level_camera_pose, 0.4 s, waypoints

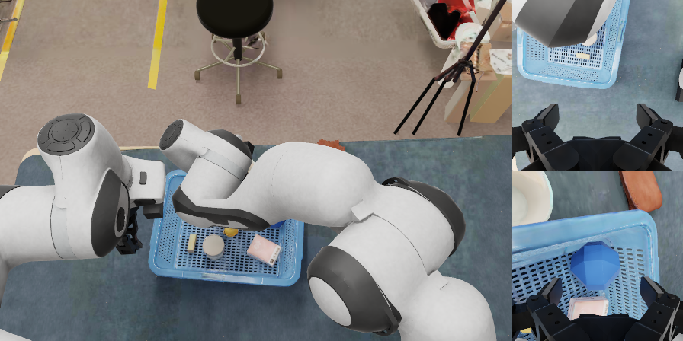R 6 1036 421, 53 84 -9, 82 -54 -20, 85. L -226 812 292, 3 100 1, 5 1 -100, 85. Camera 1137, -1 90 44, 100 1 0
R501759355553584491582446480085 L443703323503600501505501400085

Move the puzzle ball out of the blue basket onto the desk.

R500761356558581491580442488085
